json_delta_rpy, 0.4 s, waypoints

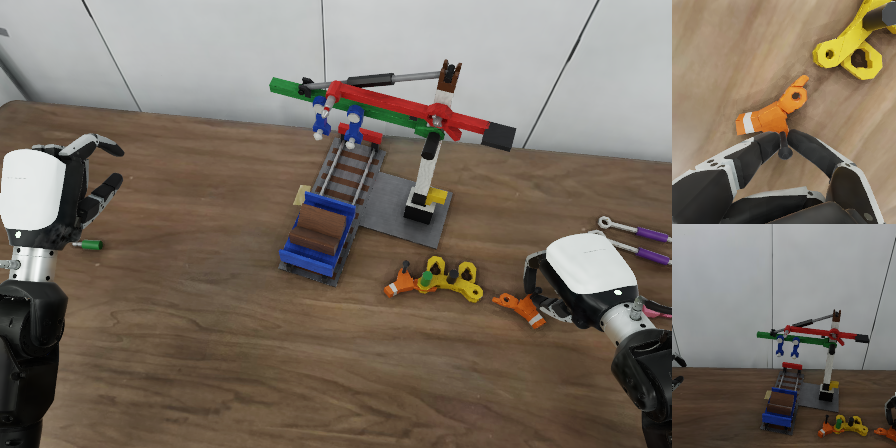R 467 -297 39, 6 6 -100, 87 49 8, 4, tips -6 144 174, -3 168 169, -12 129 110, -34 125 105, -51 127 109. L 532 299 172, 67 -45 -59, 62 -9 78, 22, tips 52 134 169, 48 178 163, 41 132 105, 62 128 97, 78 128 96. Camera 170 -50 759, 46 6 -88, 12 -99 -1

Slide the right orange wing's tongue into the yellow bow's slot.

{"right": {"position": {"x": -1.4, "y": 3.0, "z": -3.4}, "rotation": {"roll": 0.0, "pitch": 0.0, "yaw": 0.5}, "grip": 0.00, "thumb": {"thumb_x": -0.1, "thumb_y": -0.3, "thumb_z": 0.1}, "index": {"index_x": 0.0, "index_y": 0.1, "index_z": 0.0}}, "left": {"position": {"x": 0.1, "y": 0.2, "z": 0.0}, "grip": 0.27, "thumb": {"thumb_x": -0.2, "thumb_y": 0.9, "thumb_z": -0.2}, "index": {"index_x": -0.2, "index_y": -0.6, "index_z": -0.1}}}
